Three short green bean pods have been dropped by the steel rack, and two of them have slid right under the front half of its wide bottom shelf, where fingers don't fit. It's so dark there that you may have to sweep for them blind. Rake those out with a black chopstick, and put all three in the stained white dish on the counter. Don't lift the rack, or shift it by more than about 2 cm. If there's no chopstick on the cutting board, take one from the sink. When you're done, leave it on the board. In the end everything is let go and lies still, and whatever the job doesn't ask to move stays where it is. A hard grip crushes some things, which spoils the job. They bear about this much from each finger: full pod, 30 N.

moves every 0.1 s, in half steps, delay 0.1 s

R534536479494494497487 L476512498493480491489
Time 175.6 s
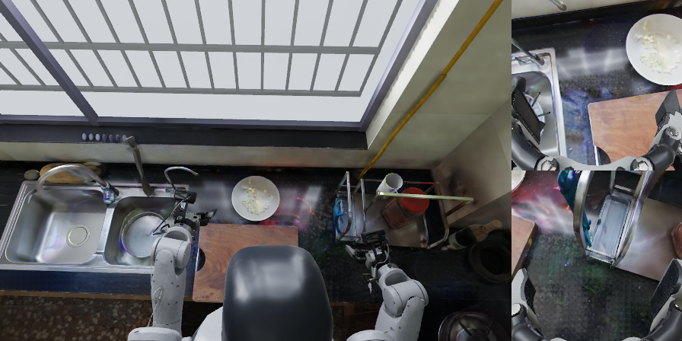C564 R591780319479557579597500525121e579769199 L449777350516559579598499481121e434772228

R567572460487490493487 L453526494488460481490
R592594448481490492480 L447532493486454477484
R588590448483490491486 L447534493486454477489
R590586450481488488479 L447530495486452477483
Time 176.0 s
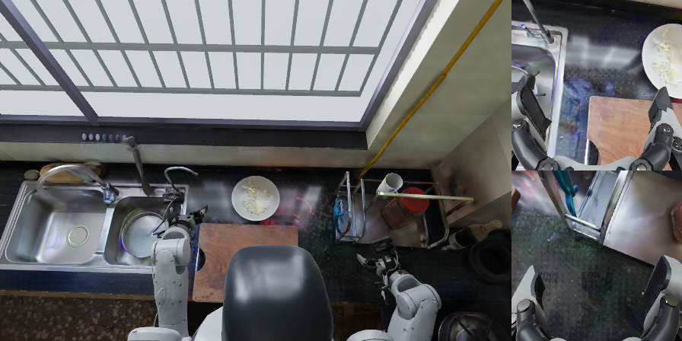C564 R604794312476564573594498533102e585765196 L440782349503564577599485509105e441773228

R588584452479486488485e589452488 L447530495486452477488
R593574460473480484476e617438502 L447528495486454477483
R595574458464474479483 L447528495486454477489
R592556474462470477475 L448528497488454479484
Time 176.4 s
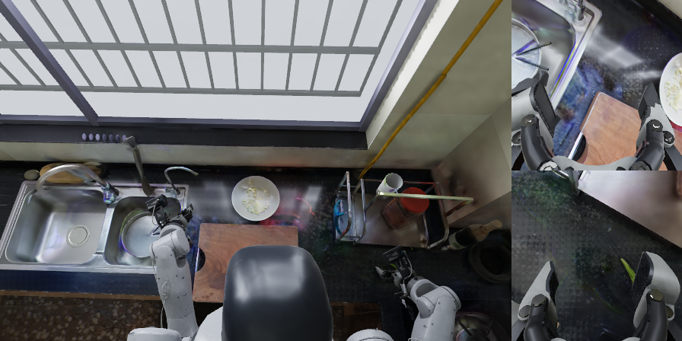C564 R621810303474577558589496545074e602757197 L428789347488573567585473544085e449773233

R593546482460466477483e620422568 L448532497488454479489e503498536
R593538490460464475475e626394581 L449538496486454477483e497498538
R597538483457464472483 L446540497486454479488
R561520489474478482490 L448546497488452477484
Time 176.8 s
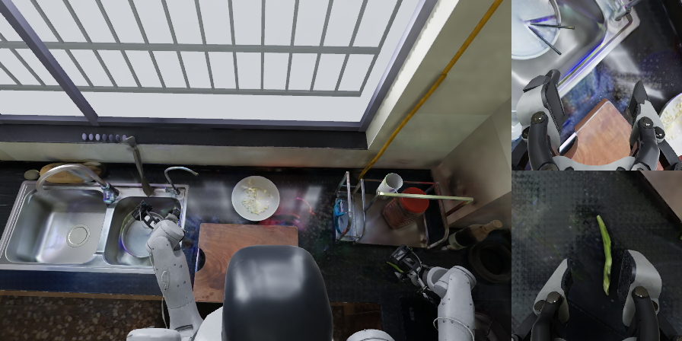C564 R638820299477593528576499565044e623742209 L417796346479582554560467573065e451772241

R528500498491494493500e535442531 L451552494488452477489
Re521454514 L453570492486454477485
R505504492 L455584494486454477490e531480561
R503504494 L461600491486458479488e537476561
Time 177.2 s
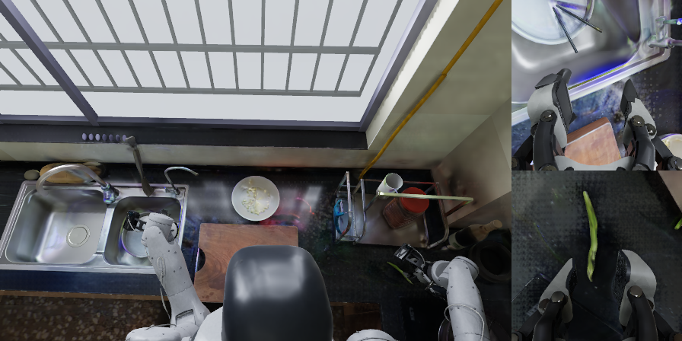C564 R644821299480596520572500570039e631731217 L406809344476590538525468591046e453770250

Re513468511 L475608494490462479492
Re517456515 L480602496493472485492
R503502494 L482592500493480489495
L484578505495488492500e500480544
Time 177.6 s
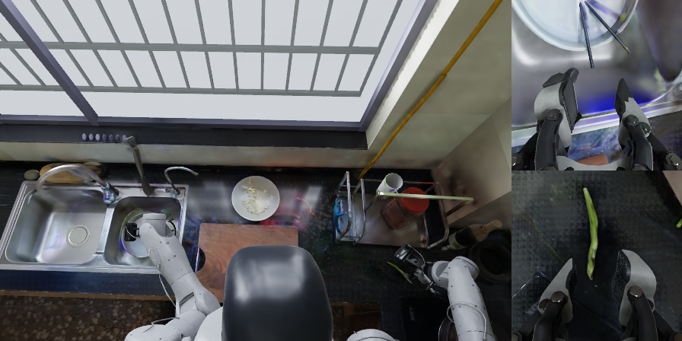C564 R644822298480596520572500570039e633726218 L400830343480594526499473596035e457767260

Re513464515 L487568511e498482540
Re513464515 L501538510
R502500496 L502512502
L498498502
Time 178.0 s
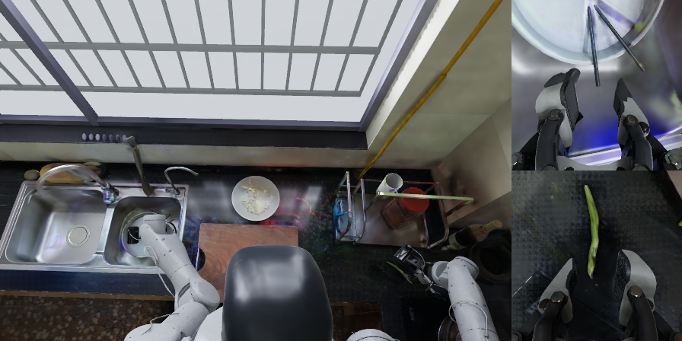C564 R644822298481596519571500570039e634723220 L398841344481595524494475597033e456764266

R496500502 L498498502
R496500504 L498498502
R498498504
hold
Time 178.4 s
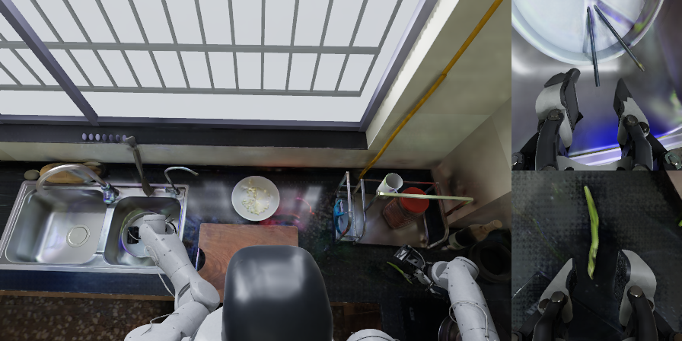C564 R644822298480596519572500570039e634722220 L398841344481595524494475597033e456764266

hold
hold
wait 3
R494516505 L510522505501496488495
R487532507500504500500 L521546510502490476495
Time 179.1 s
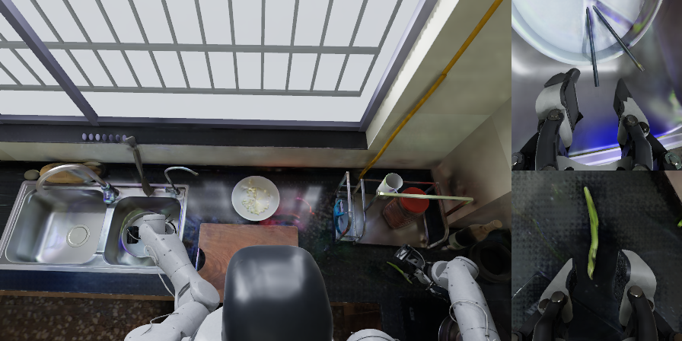C564 R644822298480596520572500570039e634722221 L398842344483595524494474596032e455764267

R491536507 L523558510502490474495
R493532509500504498500e500506522 L523558512500492478500
R499524508500504498495e499510514 L515550511499494484500
R500518504500500500495 L513540511499496490500
